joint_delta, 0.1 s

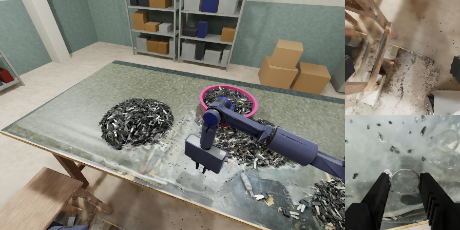R joints 0 84 18 -64 63 93 91, 576 -123 52, -1 -1 -100, -61 -79 1, 25. L joints 73 89 -78 -81 9 46 -17, 443 434 -234, 51 1 -86, 2 -100 0, 82. Base. Camera 217 0 669, 75 -1 -67, 0 -100 1

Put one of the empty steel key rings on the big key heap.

R505495499506506500500494
